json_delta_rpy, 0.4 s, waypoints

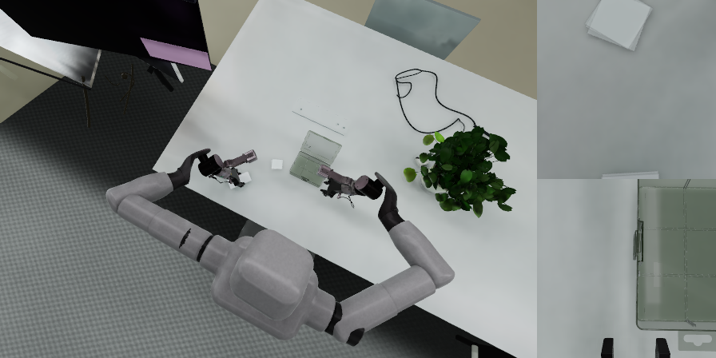R 427 -66 88, -1 47 -88, 100 1 0, 32. L 302 299 19, 19 -31 -93, -65 -75 12, 46. Camera 86 38 1271, 21 11 -97, 45 -89 0

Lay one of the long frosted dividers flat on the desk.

{"right": {"position": {"x": 5.2, "y": -98.4, "z": 10.0}, "rotation": {"roll": -0.2, "pitch": -0.1, "yaw": -0.6}, "grip": 0.46}, "left": {"position": {"x": 4.7, "y": -31.3, "z": 20.0}, "rotation": {"roll": 1.1, "pitch": -0.9, "yaw": 6.5}, "grip": 0.59}}
